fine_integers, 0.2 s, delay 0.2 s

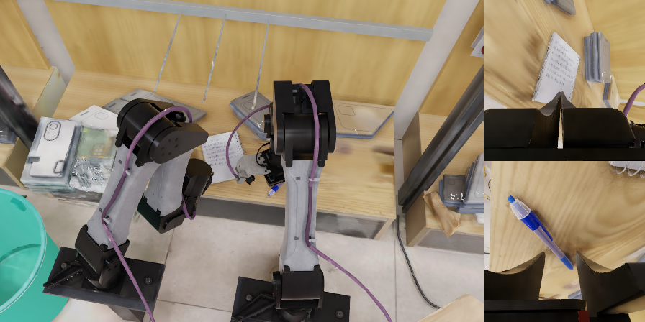R 377 -152 16, 0 0 -100, 85 53 0, 46. L 322 62 74, 88 13 -45, 46 -46 76, 0. Camera -210 -123 1012, 51 9 -85, 17 -99 0
37709,-15193,1568,15243,27468,5,4556,32209,6221,7435,19564,13028,13144,0

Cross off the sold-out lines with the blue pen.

37679,-15203,1129,15303,27418,4,4471,32211,6218,7441,19551,13040,13136,0
